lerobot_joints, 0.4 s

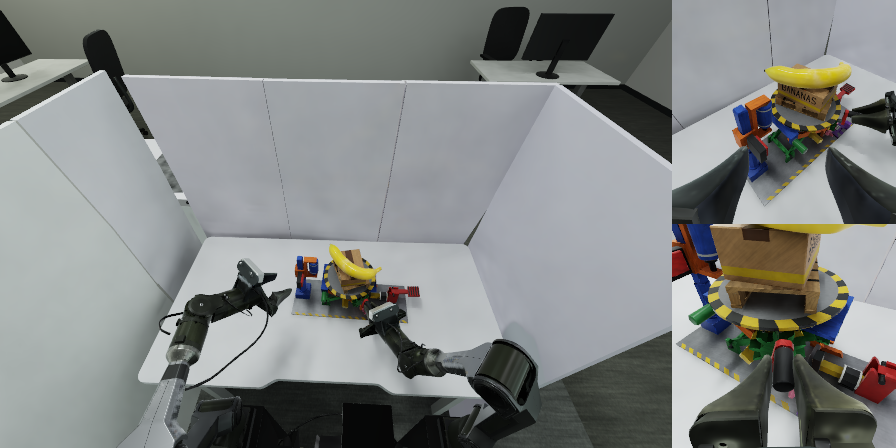R joints 51 98 -25 28 -47 -13, 302 -64 137, 81 44 -38, 48 -88 1, 16. L joints 9 57 -43 -62 51 82, 278 193 297, 65 -59 -48, -67 -74 0, 61. Camera -95 19 944, 68 4 -73, 5 -100 0
{"right_j1.pos": 50.6, "right_j2.pos": 97.7, "right_j3.pos": -24.8, "right_j4.pos": 27.9, "right_j5.pos": -46.8, "right_j6.pos": -12.7, "right_grip.pos": 16, "left_j1.pos": 9.5, "left_j2.pos": 56.9, "left_j3.pos": -42.9, "left_j4.pos": -62.5, "left_j5.pos": 50.8, "left_j6.pos": 81.7, "left_grip.pos": 62}

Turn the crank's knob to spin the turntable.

{"right_j1.pos": 47.0, "right_j2.pos": 98.7, "right_j3.pos": -23.2, "right_j4.pos": 23.0, "right_j5.pos": -47.9, "right_j6.pos": -9.1, "right_grip.pos": 11, "left_j1.pos": 9.5, "left_j2.pos": 56.9, "left_j3.pos": -42.9, "left_j4.pos": -62.5, "left_j5.pos": 50.8, "left_j6.pos": 81.7, "left_grip.pos": 62}
